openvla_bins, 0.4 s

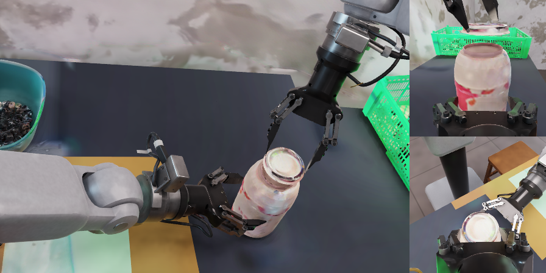R 137 38 775, -37 87 33, -90 -42 9, 69. L 95 120 864, 81 10 58, 31 77 -56, 85. Camera 780, 20 -62 -76

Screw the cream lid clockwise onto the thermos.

127 133 139 128 128 128 83 128 128 128 128 128 128 128
